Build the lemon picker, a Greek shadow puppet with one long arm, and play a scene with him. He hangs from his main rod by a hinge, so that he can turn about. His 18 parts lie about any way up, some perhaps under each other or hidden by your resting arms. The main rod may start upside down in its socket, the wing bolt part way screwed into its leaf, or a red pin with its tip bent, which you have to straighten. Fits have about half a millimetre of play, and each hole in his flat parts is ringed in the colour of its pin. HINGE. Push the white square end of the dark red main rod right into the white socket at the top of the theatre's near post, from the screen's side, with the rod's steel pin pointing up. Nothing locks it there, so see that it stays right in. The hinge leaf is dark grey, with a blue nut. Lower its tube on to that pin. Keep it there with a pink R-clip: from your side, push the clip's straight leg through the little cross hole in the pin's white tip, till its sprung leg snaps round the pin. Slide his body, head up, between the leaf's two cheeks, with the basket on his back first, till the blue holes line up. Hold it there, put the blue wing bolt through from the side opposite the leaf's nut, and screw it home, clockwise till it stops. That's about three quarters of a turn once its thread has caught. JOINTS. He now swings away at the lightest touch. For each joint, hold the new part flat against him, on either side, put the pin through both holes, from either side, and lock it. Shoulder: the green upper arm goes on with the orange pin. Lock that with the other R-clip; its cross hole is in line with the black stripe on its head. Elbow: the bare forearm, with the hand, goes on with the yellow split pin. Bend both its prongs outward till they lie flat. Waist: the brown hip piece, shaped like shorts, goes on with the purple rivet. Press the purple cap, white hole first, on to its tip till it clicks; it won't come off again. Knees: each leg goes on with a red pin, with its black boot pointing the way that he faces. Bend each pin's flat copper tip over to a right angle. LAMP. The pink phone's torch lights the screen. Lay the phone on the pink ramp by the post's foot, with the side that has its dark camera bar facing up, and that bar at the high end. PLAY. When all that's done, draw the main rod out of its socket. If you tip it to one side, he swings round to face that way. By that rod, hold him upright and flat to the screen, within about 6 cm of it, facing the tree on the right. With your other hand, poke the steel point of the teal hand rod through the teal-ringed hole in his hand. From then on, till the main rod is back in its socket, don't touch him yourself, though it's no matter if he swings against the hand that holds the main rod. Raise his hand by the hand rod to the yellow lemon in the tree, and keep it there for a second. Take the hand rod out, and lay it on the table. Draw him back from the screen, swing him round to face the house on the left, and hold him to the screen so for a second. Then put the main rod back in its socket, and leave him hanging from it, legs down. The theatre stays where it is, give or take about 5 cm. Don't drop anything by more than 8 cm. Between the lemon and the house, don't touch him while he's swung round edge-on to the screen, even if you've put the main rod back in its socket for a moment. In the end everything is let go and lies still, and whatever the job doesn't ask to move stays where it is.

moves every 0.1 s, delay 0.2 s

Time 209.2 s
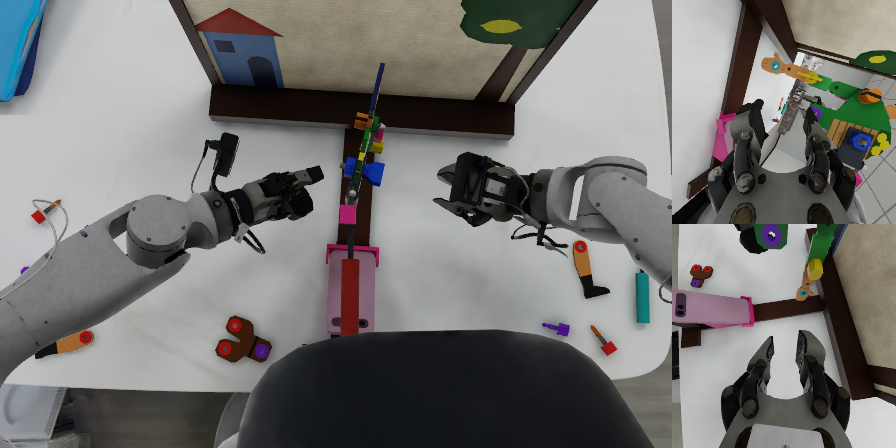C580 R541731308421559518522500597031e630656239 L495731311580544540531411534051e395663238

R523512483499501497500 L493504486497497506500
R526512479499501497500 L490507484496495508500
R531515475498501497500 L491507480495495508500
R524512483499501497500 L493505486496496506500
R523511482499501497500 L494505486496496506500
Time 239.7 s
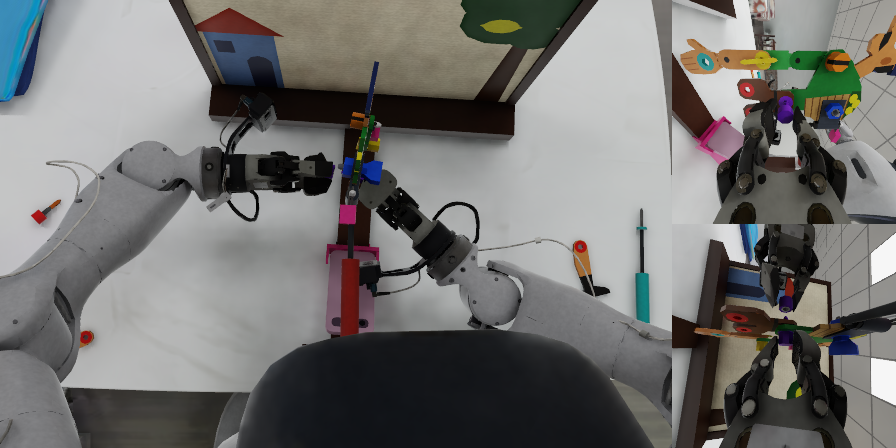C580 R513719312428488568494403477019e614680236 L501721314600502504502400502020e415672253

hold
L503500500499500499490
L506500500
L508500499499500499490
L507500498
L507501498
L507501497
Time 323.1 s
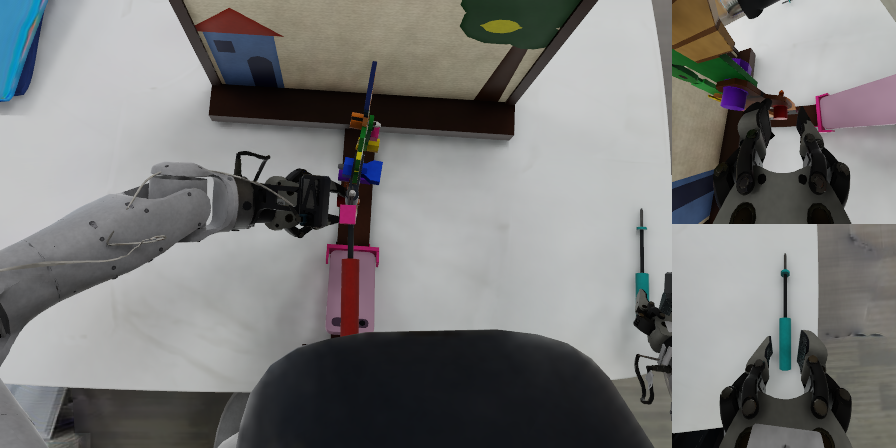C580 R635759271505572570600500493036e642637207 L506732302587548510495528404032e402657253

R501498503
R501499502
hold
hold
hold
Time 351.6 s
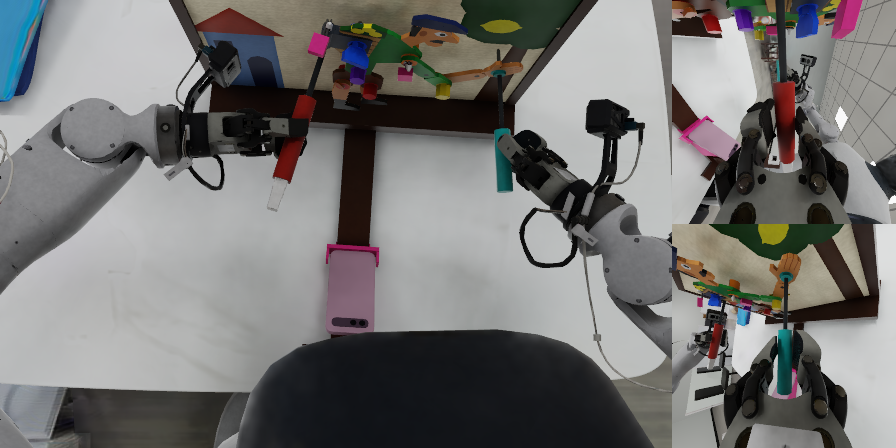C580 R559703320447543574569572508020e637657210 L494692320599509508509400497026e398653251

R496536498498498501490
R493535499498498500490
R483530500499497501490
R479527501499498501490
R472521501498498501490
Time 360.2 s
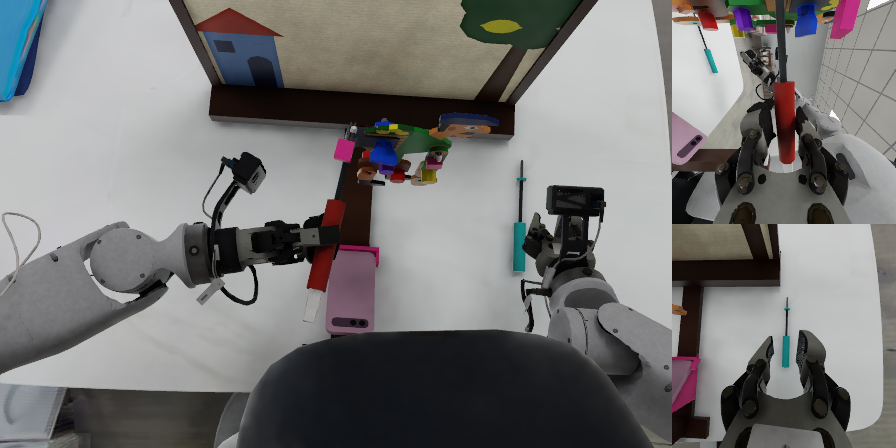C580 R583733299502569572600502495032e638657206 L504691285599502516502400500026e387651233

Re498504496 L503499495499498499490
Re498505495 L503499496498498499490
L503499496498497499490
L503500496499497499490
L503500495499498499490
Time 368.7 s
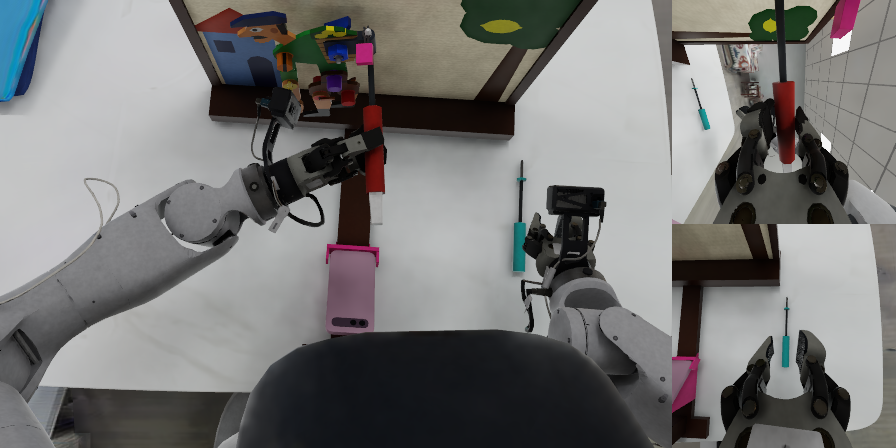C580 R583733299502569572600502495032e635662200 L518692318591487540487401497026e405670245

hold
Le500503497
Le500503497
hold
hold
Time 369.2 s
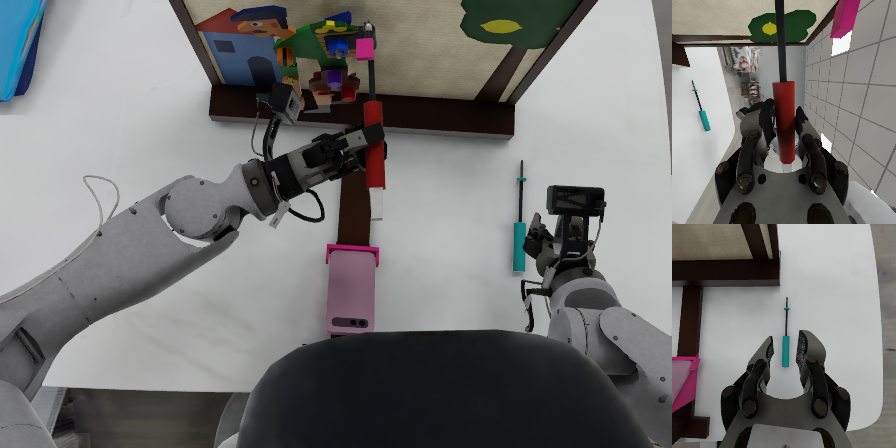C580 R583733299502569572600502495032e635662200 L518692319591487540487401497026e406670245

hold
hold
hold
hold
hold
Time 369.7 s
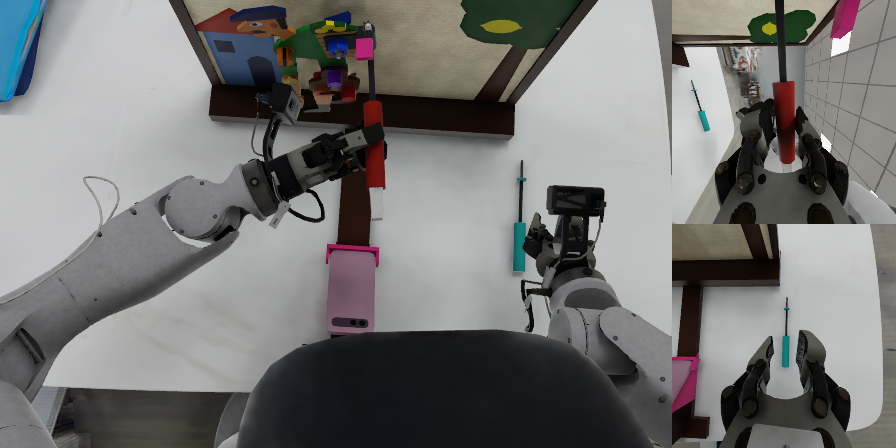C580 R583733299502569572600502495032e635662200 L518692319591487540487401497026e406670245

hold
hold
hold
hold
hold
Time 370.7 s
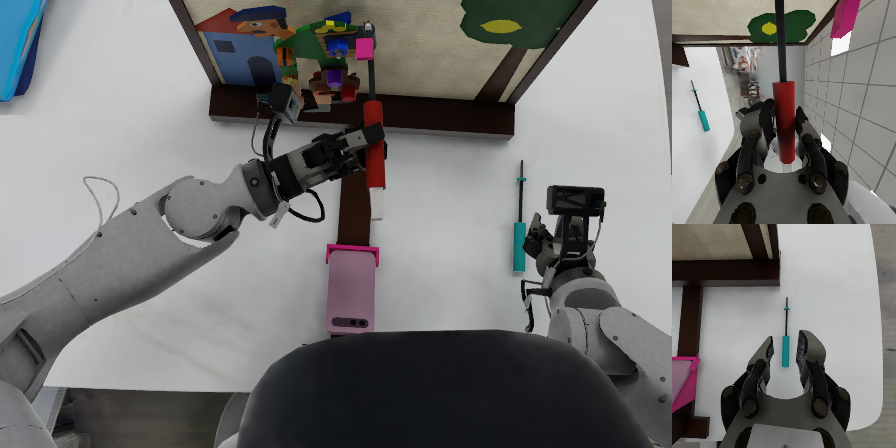C580 R583733299502569572600502495032e635662200 L518691319591487540487401497026e406671244

hold
hold
hold
L498506488
L496511476500502501490
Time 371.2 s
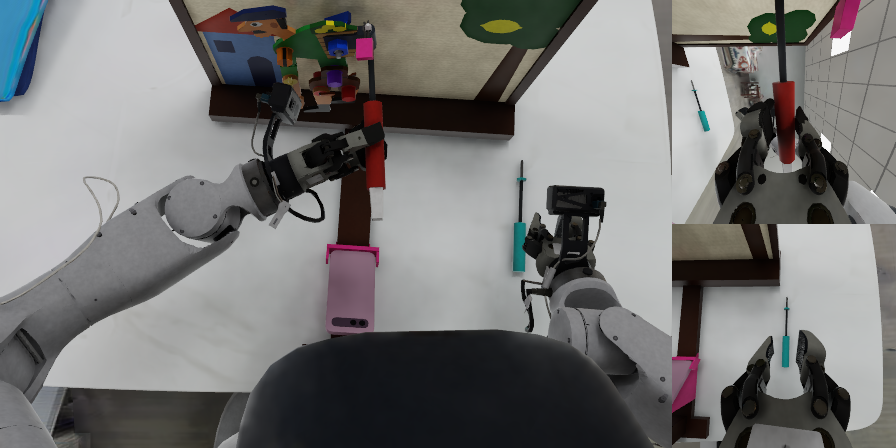C580 R583733299502569572600502495032e635662200 L518691319591487540487401497026e406671244

L495516470500503502490
L494516470500503502490
L494515470499503502490
L494515470499502502490
L494515470500502502490
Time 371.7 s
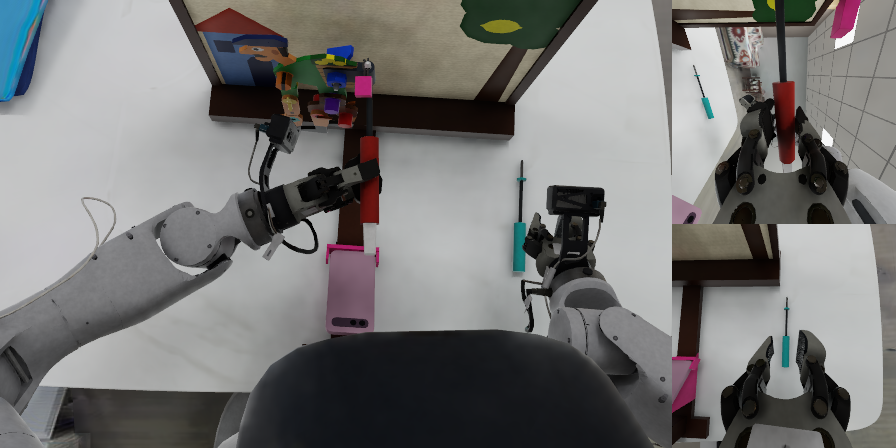C580 R583733299502569572600502495032e635662200 L516697307593488536489401497026e402670239

L494515469500503502490
L495514471500502502490e493502483
L496511474499502502490e494503483
L497507484
L497504488
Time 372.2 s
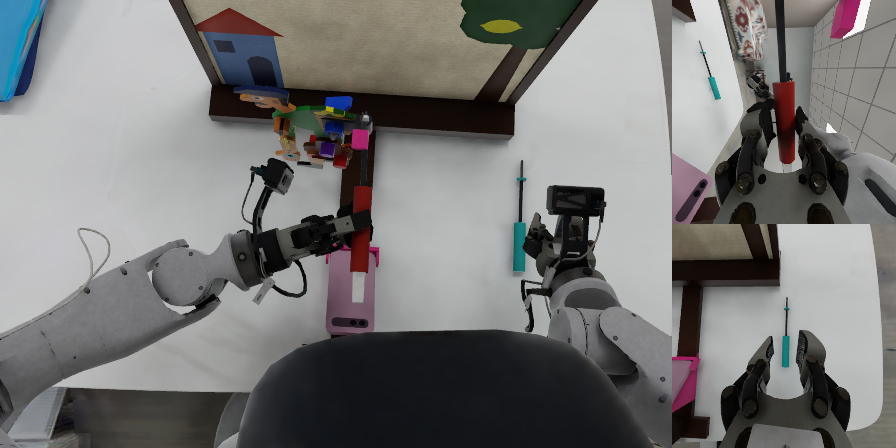C580 R583733299502569572600502495032e635662200 L514703292594492532492400497026e398670233

L497503487500500501490
L498504487
L499504491
L499503492
L498502492500500501490
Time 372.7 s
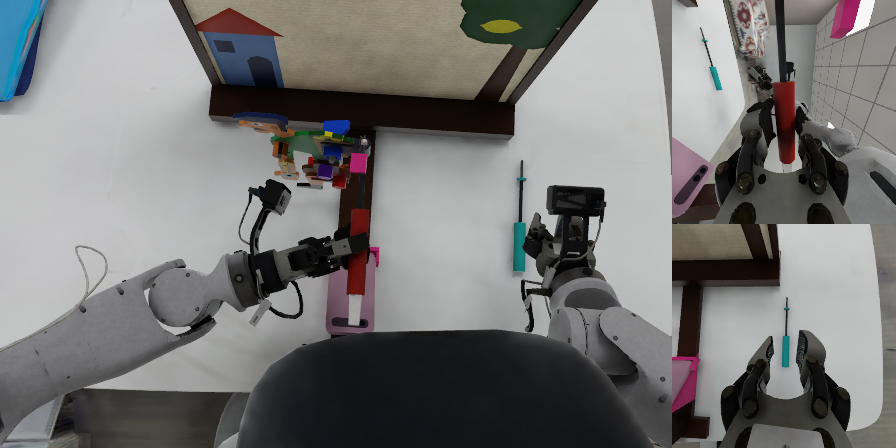C580 R583733299502569572600502495032e635662200 L513705285595493531494400497026e396670229

L499502491
L499503492
L499503491
L499503493500500501490
L499501496
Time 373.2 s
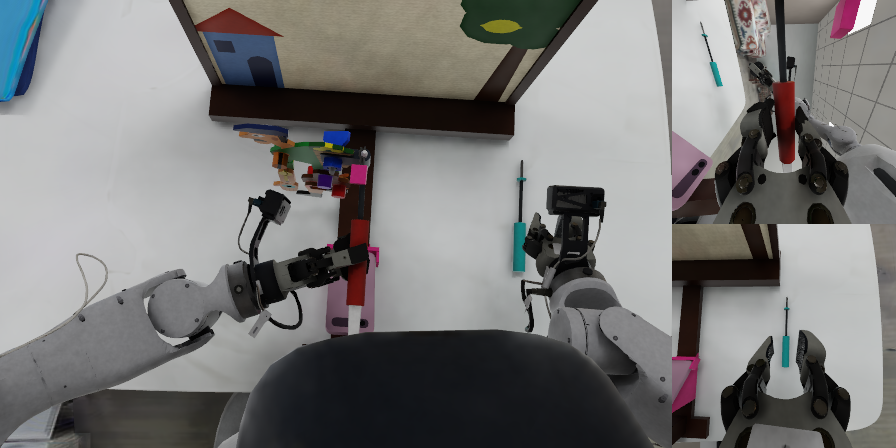C580 R583733299502569572600502495032e635662200 L513706282595494531495400497026e395669227

L499501498
L499502499
L499502499
L499502499
hold
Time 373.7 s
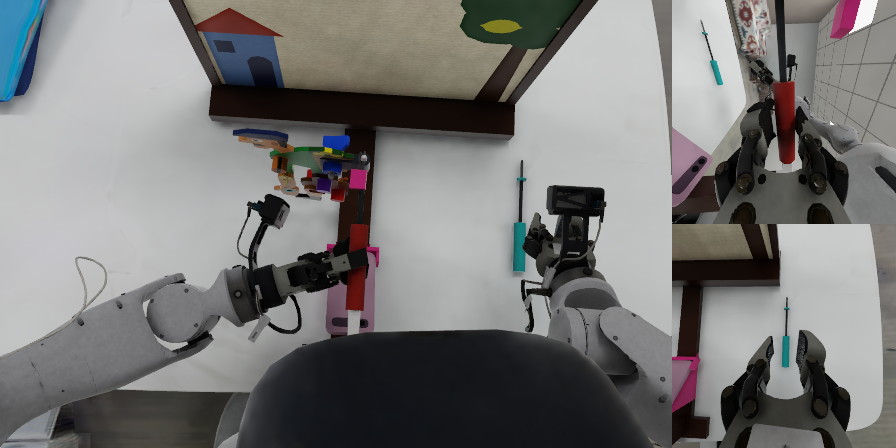C580 R583733299502569572600502495032e635662200 L513706280595494531495400497026e394669227

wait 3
L499500498
L498500497
L499500494
L500499493
L500499492
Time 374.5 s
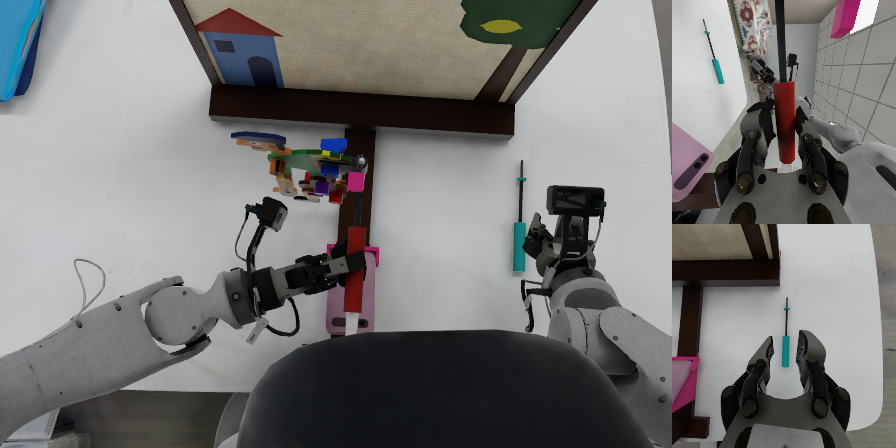C580 R583733299502569572600502495032e635662200 L512706280595495531496400497026e394668226

L500499492
L500499491
L500499489
L499499487
L499500487
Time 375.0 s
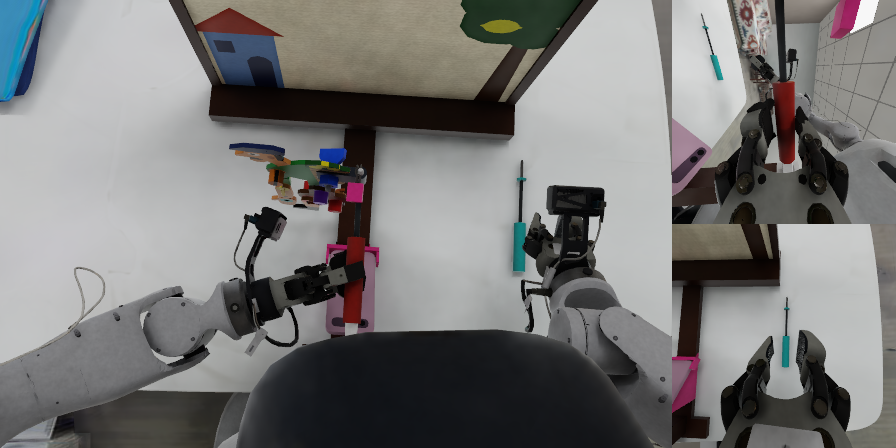C580 R583733299502569572600502495032e635662200 L512706276595495531495400497026e393668225

L500500491
L500500493
L500500492
L500500493
L500500493
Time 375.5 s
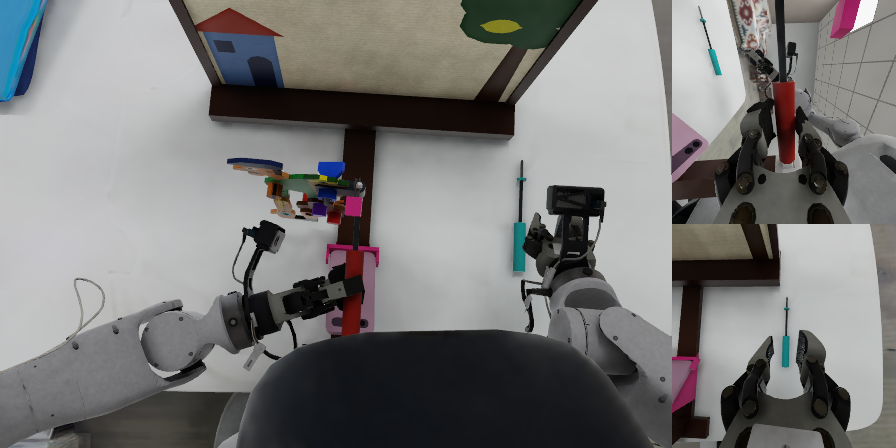C580 R583733299502569572600502495032e635662200 L512706271595494531495400497026e392667223

L500500494
L500500494
L500500494
L501500495
L501500497
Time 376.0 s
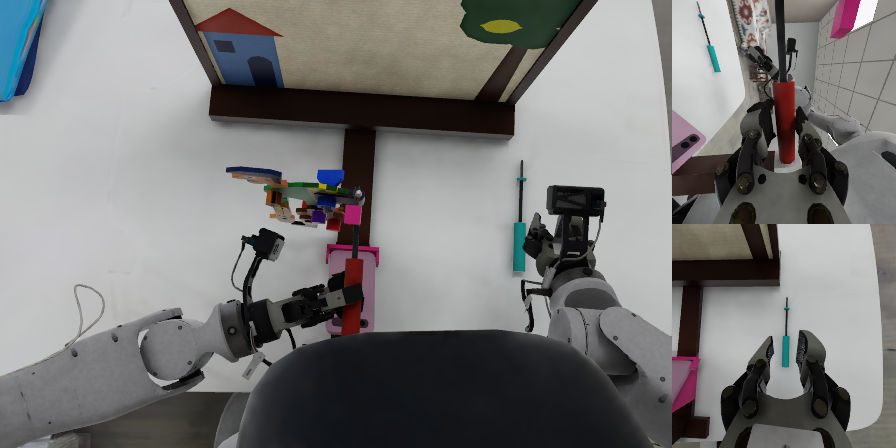C580 R583733299502569572600502495032e635662200 L511706269595494531495400497026e391667222

L501500497
L501500497
L501500497
L501500497
L501500497
L501500497
L501500497
L501500497
L501500497
L501500497
L501500497
L501500497499500501520
L501500497499500501520
L501500498500501500516
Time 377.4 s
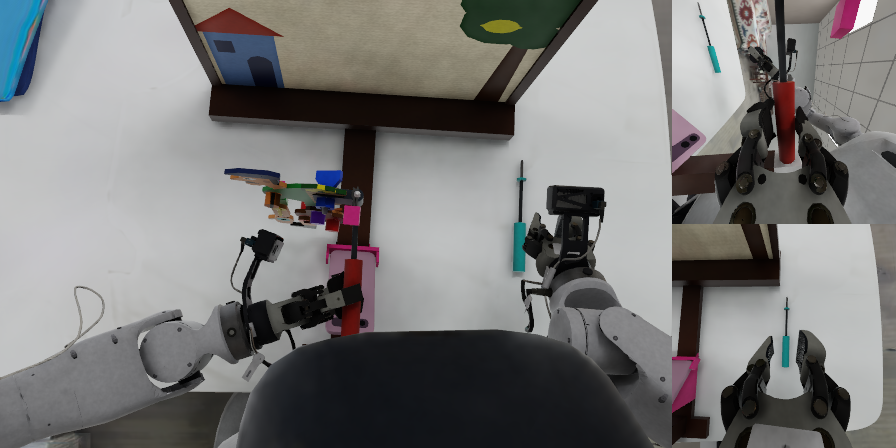C580 R583733299502569572600502495032e635662200 L511706269595495532496400497027e391666221

L499503503
L499502503
L499500502
hold
L487501497
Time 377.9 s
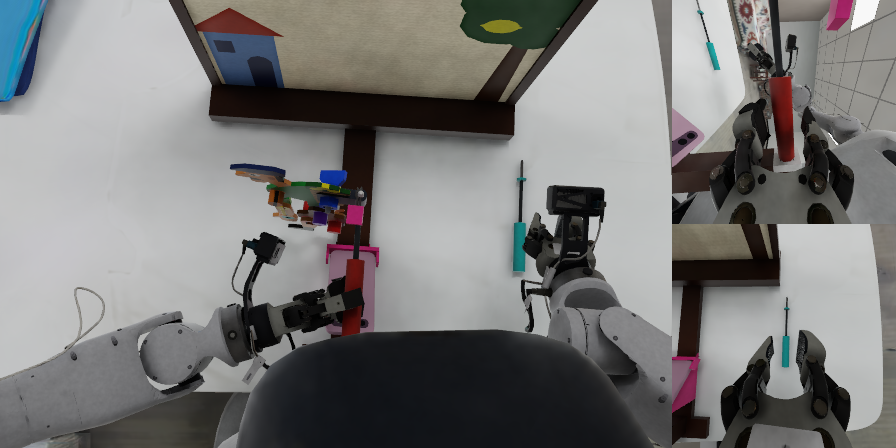C580 R583733299502569572600502495032e635662200 L512706268595495531496400497045e390666221

L475502493
L470504491
L470504490
L469498486
L469492483
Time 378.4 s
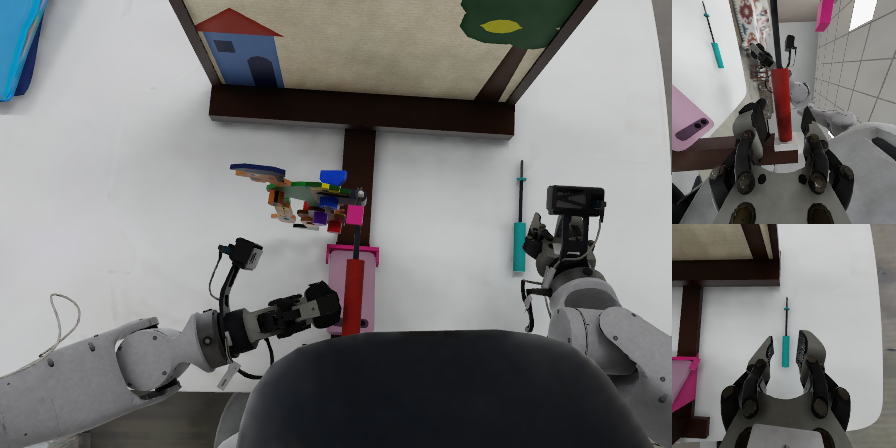C580 R583733299502569572600502495032e635662200 L502706265595494531495400496045e387660218

L472490483
L484495489e493485489
L487495491e495487490
L485492491
L485493491
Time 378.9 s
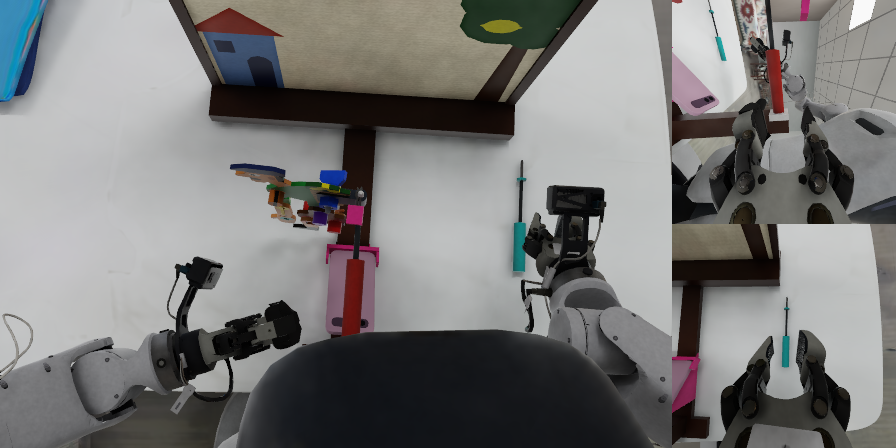C580 R583733299502569572600502495032e635662200 L490703259595495531496400497045e381649214

L489494493
L491495494
L493497495
L494498495
L494497495
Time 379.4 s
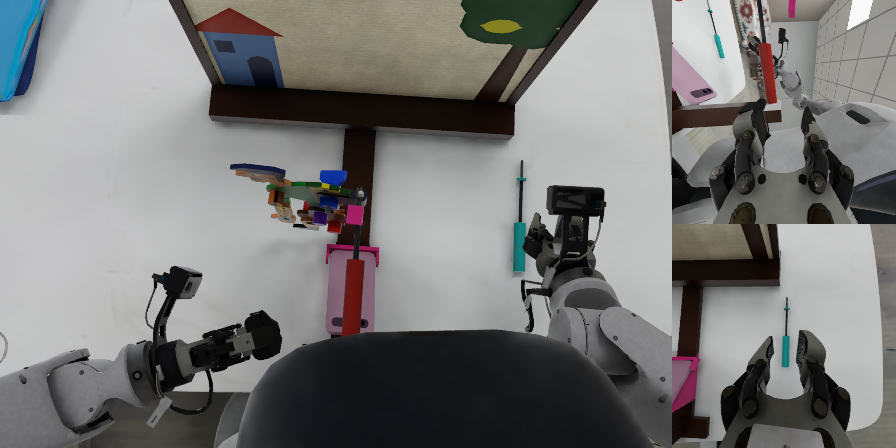C580 R583733299502569572600502495032e635662200 L484699255595495531496400497045e379642211

L494497495
L494497495
L496498496
L499500498
hold
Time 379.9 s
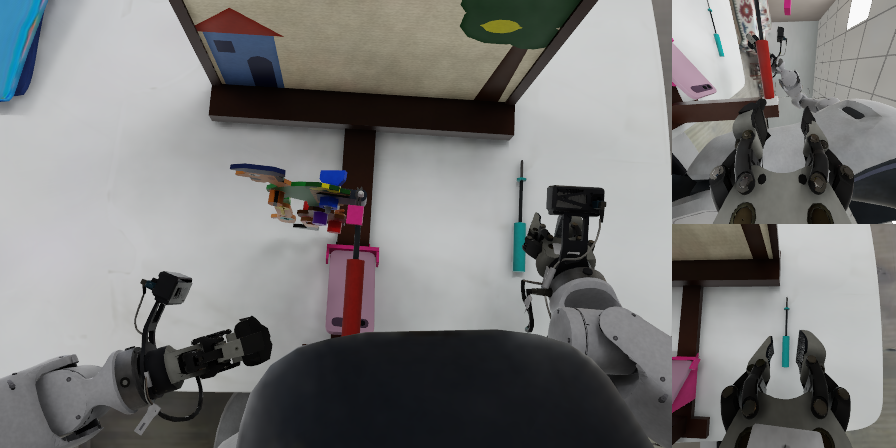C580 R583733299502569572600502495032e635662200 L481698254595495531496400497045e379639211

hold
hold
hold
hold
hold
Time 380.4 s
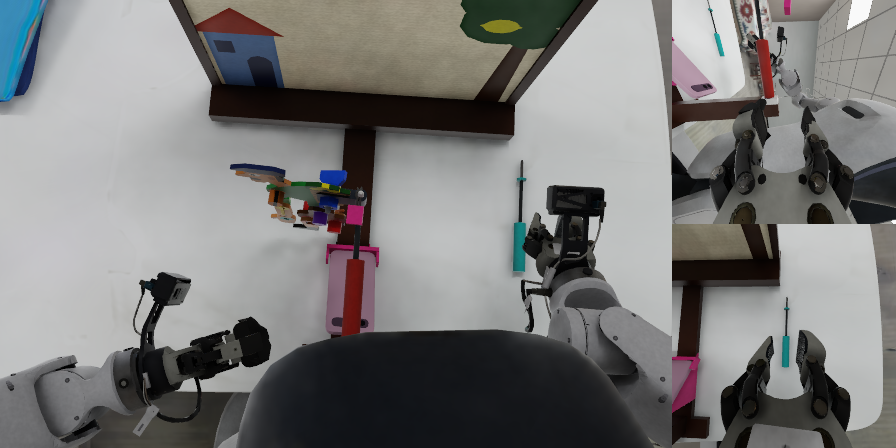C580 R583733299502569572600502495032e635662200 L481698253595495531496400497045e378638211

hold
hold
hold
hold
hold
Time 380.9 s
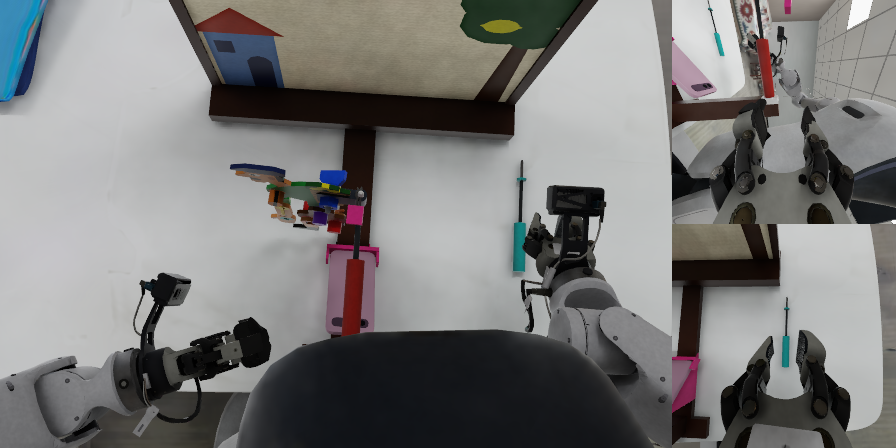C580 R583733299502569572600502495032e635662200 L481698253595495531496400497045e378638211

hold
hold
hold
hold
hold
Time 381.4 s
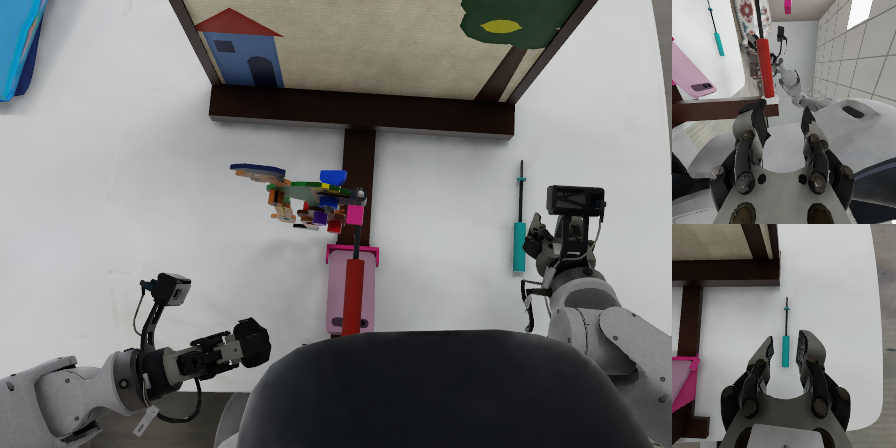C580 R583733299502569572600502495032e635662200 L481698253595495531496400497045e378638211

done
